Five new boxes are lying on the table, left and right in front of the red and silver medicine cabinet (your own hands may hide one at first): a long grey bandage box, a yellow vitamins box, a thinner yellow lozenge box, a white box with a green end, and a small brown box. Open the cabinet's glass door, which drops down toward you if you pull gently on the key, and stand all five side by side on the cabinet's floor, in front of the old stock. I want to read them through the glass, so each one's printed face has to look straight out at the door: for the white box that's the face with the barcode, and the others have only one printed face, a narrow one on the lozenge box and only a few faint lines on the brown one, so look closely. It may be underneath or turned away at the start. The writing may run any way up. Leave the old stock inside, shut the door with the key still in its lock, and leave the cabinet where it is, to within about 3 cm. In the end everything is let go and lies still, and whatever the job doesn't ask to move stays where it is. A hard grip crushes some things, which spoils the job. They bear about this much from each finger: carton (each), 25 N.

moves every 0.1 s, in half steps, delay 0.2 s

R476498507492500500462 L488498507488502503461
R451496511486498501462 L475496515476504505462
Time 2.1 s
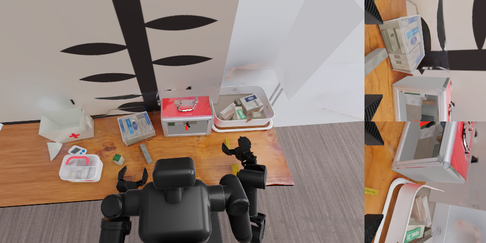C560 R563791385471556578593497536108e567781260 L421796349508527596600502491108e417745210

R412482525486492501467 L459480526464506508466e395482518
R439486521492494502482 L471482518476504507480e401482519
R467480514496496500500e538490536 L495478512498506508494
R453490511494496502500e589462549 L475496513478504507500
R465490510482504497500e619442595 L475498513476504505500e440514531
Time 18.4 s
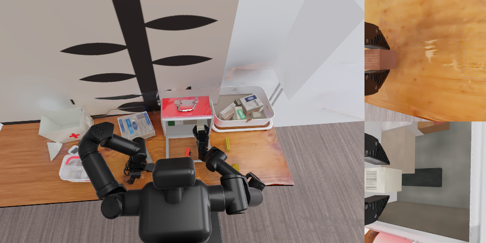C560 R522822427495536593600499506055e580778304 L404833337456590496509500400034e391708346

R508476418498500502500 L563454554529476476500
R523482407490500501509e547474440 L582454569538468468500
R537488402486500501509e556462437 L594452575542464464500
R558496399482502499507 L600458582544464462500
R568506396476502499500 L602462584542464462500
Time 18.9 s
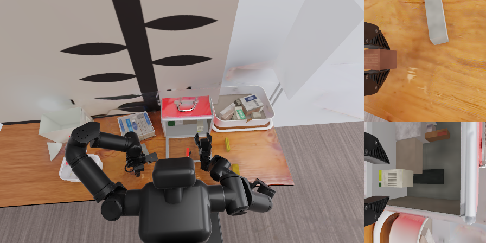C560 R525817406495541591600500506059e591772293 L419820349474596511532519407034e381699337

R574506398474500499500 L602470584540462462500
R576508398476500499500 L601478588540462462500
R576510396476500497500e569374486 L600486584540464464500
R574512394472500496500e561356521 L598492581540464464500
R572510398474500499500 L596498575538464462500
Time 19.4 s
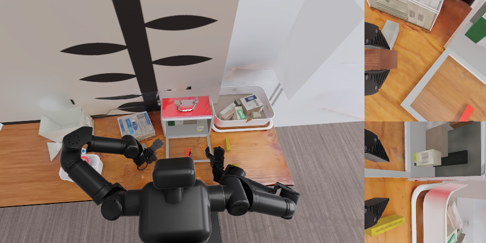C560 R541818383496557582600501504063e608753284 L442812371495591541566533433034e375703333

R540508434484496497500 L556504539519480477500
R524518431482494497500 L556506539519478479500
R527510447486498499500 L540498536517484485500
R544516424478496497500 L560524535519480477500
R563514403474500499500 L579532564534468468500
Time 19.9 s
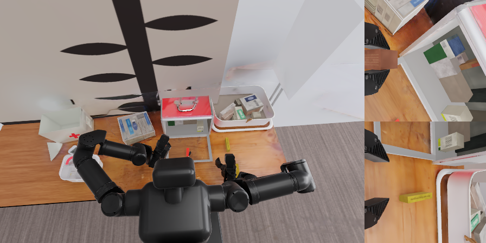C560 R557820362498571571600501502063e616719307 L462810389503574568590528465034e383722340

R574512398474500497500 L595550559536464464500
R574512400474500497500 L587552559534464466500
R556510419478500499500 L567542550525472473500
R543506438484500499500 L550532539519476481500
R522502469492500500500e498488498 L523516523511486491500
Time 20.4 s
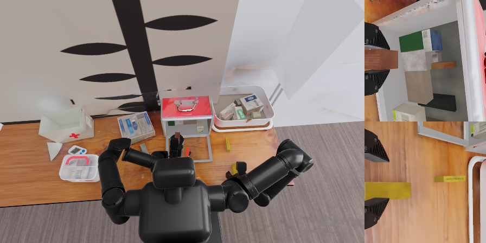C560 R572823340498583555600501502063e609705322 L482816404500549587600507496034e403749345

R509502486 L508508504
L496500504
R496500500
hold
hold
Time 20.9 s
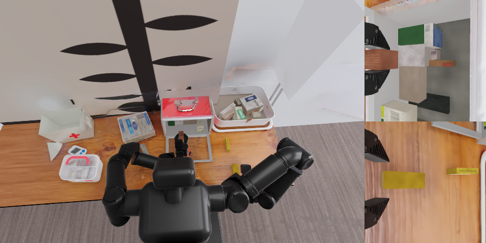C560 R576824334498586550600501502063e609703323 L487819408496544590600500504034e413758343

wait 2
R498512508500500500492 L499502518
R499524514500500500492 L498506536
R501538524502500500493 L495510558
R501550526 L498512568
R501544526 L497518560e515520489
R501534524 L497524548e517526485
R501520514500500500477 L497532526
